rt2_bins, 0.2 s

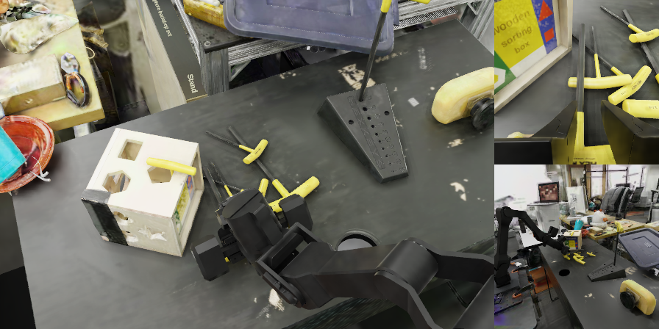R 444 116 51, 76 0 -65, 4 -100 4, 20. Camera 95 264 783, 51 -24 -83, -42 -91 0

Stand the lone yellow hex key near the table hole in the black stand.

0 125 130 126 134 130 123 191
